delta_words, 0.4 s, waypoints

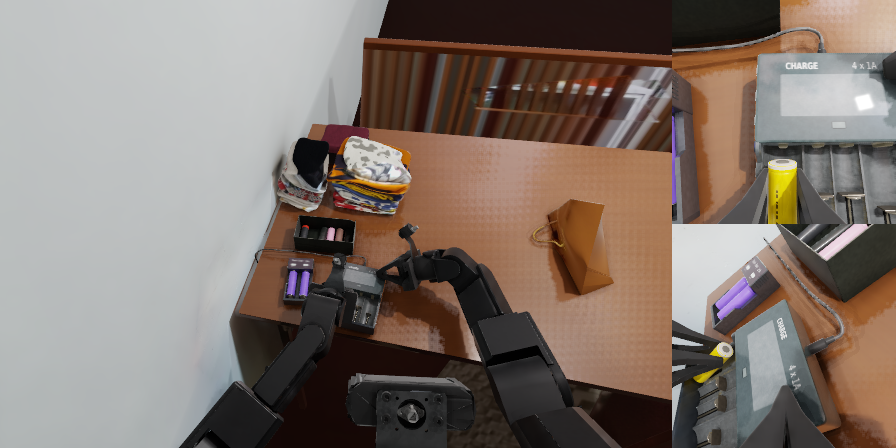R 99 827 526, -87 46 15, 41 53 74, 0. L -2 833 471, 18 75 63, 96 0 -27, 17. Camera 871, -1 77 63, 100 1 0

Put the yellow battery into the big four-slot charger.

R right 6 down 22 near 10 tipnear 3 tipright 1 L right 5 down 10 away 6 tipnear 8 tipleft 2 close 17
